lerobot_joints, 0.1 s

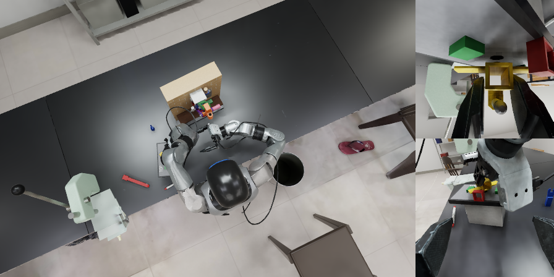R joints -39 -54 44 -17 62 7 37, 237 24 130, 5 99 -12, 99 -6 -12, 82. L joints -126 25 -133 -2 -43 86 -84, 233 187 113, -31 64 -70, -90 -44 0, 22. Camera 17 69 1189, 20 -8 -98, -41 -91 -1
{"right_j1.pos": -39.3, "right_j2.pos": -53.7, "right_j3.pos": 44.5, "right_j4.pos": -17.5, "right_j5.pos": 61.9, "right_j6.pos": 6.8, "right_j7.pos": 36.6, "right_grip.pos": 99, "left_j1.pos": -126.0, "left_j2.pos": 25.1, "left_j3.pos": -132.8, "left_j4.pos": -1.8, "left_j5.pos": -42.8, "left_j6.pos": 85.8, "left_j7.pos": -84.0, "left_grip.pos": 27}

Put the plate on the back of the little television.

{"right_j1.pos": -39.3, "right_j2.pos": -53.7, "right_j3.pos": 44.5, "right_j4.pos": -17.5, "right_j5.pos": 61.9, "right_j6.pos": 6.8, "right_j7.pos": 36.6, "right_grip.pos": 99, "left_j1.pos": -125.0, "left_j2.pos": 25.4, "left_j3.pos": -131.7, "left_j4.pos": -2.5, "left_j5.pos": -43.0, "left_j6.pos": 87.0, "left_j7.pos": -82.8, "left_grip.pos": 11}
